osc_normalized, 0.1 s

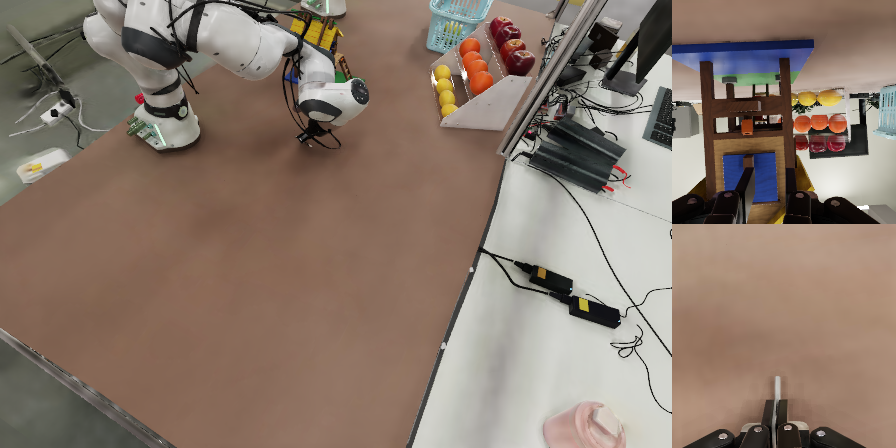R 361 -333 15, -57 12 -81, 21 98 0, 4. L 40 29 125, 98 13 -14, -12 99 6, 27. Camera 861 -1141 862, -23 53 -82, 88 47 6

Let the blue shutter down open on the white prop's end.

[0.000, 0.000, 0.000, 0.000, 0.000, 0.000, 1.00, 0.026, -0.004, -0.003, 0.002, -0.007, -0.004, 0.38]
